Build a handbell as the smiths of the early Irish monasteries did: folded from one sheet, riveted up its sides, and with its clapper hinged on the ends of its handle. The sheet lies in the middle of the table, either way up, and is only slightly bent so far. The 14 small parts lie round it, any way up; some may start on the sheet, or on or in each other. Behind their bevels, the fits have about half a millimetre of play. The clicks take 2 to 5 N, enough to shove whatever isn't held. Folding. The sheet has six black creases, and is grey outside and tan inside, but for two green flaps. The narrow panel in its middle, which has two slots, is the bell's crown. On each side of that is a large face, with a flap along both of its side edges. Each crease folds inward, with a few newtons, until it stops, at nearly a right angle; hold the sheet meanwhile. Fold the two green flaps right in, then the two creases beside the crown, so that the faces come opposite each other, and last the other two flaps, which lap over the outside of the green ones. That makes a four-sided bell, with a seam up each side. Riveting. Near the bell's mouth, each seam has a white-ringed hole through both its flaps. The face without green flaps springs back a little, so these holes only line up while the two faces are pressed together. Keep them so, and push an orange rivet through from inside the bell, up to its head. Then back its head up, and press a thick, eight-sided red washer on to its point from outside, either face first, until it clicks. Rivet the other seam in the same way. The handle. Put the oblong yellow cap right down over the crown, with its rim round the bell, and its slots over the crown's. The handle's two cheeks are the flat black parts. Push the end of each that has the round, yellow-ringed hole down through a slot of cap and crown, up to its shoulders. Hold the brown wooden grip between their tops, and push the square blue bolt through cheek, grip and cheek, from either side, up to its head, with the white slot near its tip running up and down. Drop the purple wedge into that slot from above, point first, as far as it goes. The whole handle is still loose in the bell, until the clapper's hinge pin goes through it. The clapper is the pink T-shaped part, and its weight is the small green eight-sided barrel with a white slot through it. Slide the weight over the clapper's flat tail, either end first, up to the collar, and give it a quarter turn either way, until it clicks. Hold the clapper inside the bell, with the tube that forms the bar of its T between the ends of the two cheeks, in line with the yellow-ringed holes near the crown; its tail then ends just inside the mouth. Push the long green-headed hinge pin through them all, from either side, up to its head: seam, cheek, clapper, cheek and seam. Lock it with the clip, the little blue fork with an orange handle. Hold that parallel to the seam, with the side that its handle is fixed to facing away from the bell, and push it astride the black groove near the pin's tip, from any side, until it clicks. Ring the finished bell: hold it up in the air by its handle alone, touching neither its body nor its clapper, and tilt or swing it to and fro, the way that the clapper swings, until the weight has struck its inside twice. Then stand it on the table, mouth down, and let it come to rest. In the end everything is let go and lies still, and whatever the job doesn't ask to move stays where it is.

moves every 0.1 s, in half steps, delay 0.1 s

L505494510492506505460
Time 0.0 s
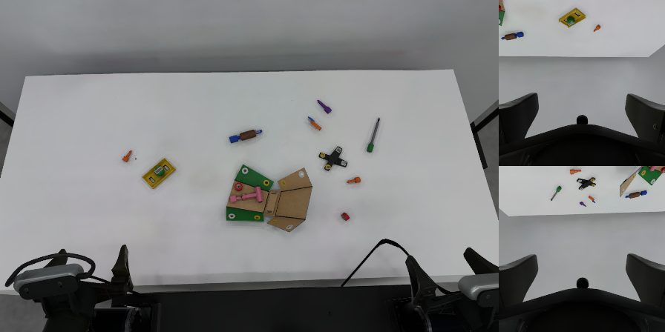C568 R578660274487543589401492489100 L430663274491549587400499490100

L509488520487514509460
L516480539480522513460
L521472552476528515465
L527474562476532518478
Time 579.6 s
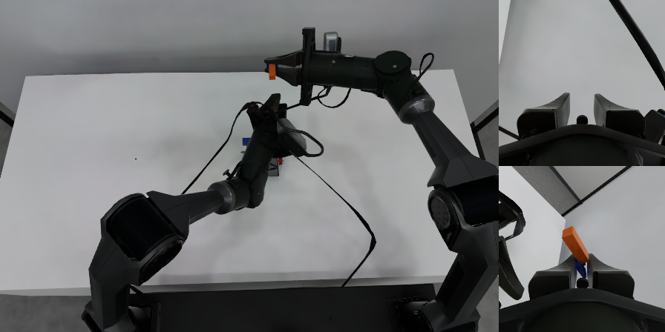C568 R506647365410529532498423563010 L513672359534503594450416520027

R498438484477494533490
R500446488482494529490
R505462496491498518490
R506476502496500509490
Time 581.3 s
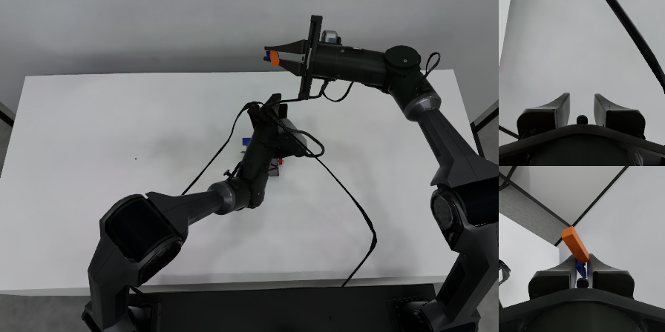C568 R506637362405516526509433574010 L513669357534504594451415521027

R529548492495500478490 L499458454489506510500
R534558491493500474490 L498464444485510512500
R541566488492500469490 L498460432484514514500
R530552491494500477490 L499472450487510509500
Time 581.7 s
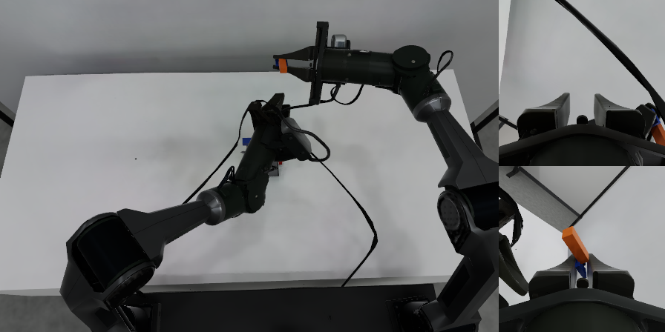C568 R510642361407526525502434575010 L514661350537509593455415526027

R534554488493500474490 L502488442489514514500
R540562485492500471490 L506498428490520520500
R543564485491500470490 L508502424490524522500
R550572482490500467490 L509522430495524526500
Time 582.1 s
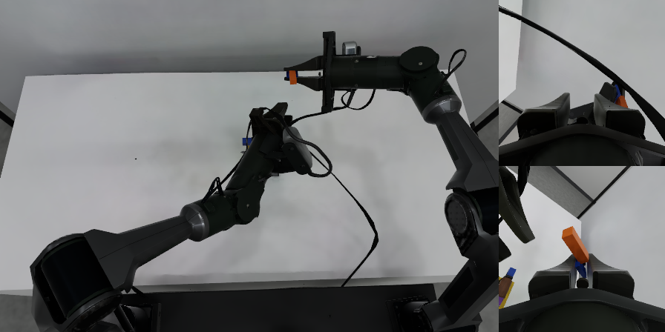C568 R516649359411539524493436577010 L514656340543516589463413533027

R553576480488500464490 L508544436499522531500
R546566480490500467490 L506548449500518529500
R546570477488502466490 L506558454504520531500
R548576474488502464490 L506566457507520533500
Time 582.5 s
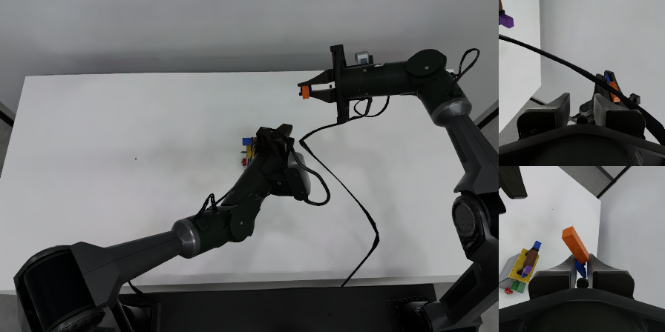C568 R525660356421557522481443580010 L516662331550524583482409537027

R540568478489502469490 L504560464506518528500
R536572478487500468490 L504566464508518529500
R532576473487500465490 L502574463511518531500
R526568474489500469490 L502566468509516527500
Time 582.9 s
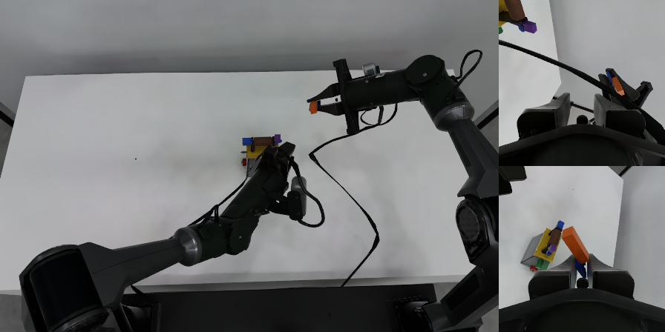C568 R531668352430569519474451583010 L517670326554528579498406534027

R519574470489498469490 L501570465509518527500
R514578466488496466490 L503574462509522527500
R511570469491496470490 L502566463508520522500
R508574469493496467490 L508570465506522523500
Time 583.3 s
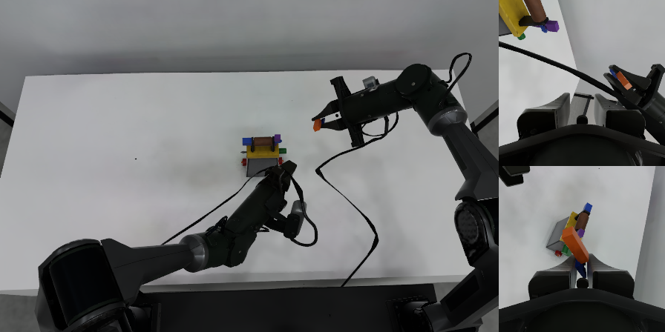C568 R535680346443582511464464586010 L518682319559533574518406528027

R507580467494496465490 L513574465506524523500
R505574470494496468490 L512568470506522520500
R504576467497492465490 L519560493503516514500
R504578467498492466490 L525548516502508508500
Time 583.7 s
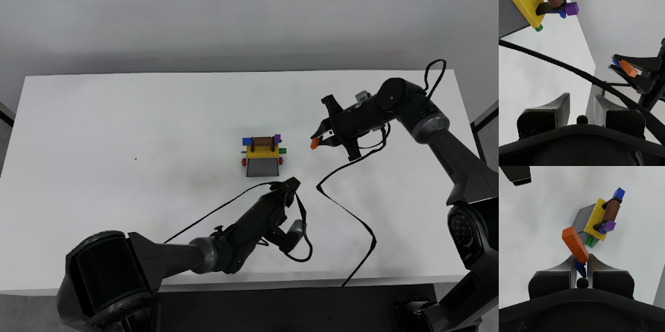C568 R535688341456589506457472586010 L520691316563537569530407522027

R502570471499492468490 L523534527
R503566473500492471490 L514514523
R503560476500492474490 L503504514
R504556479502492475490 L497500508
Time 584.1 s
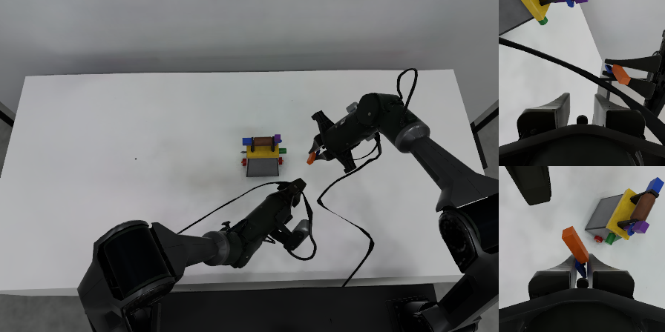C568 R535697336469595504449480584010 L524696318564539567534408521027

R505550482501492479490 L497500505
R504540486502492482490 L497500505
R505536489503494485490 L497500505
R505534489501494487490 L497500505
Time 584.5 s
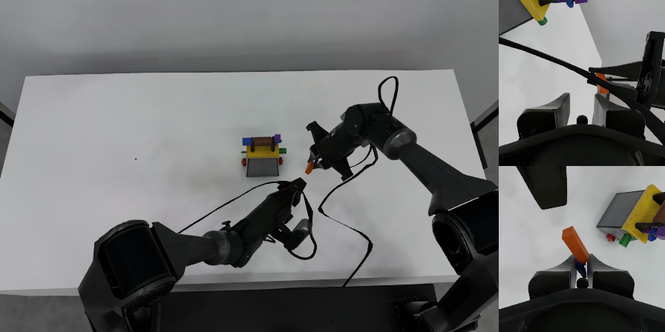C568 R535702333478598503445485582010 L524696318564538567533408521027

R502534489501494487490 L498500503
R502534489501492487490
R503534488503492488490
R504530491502494489490
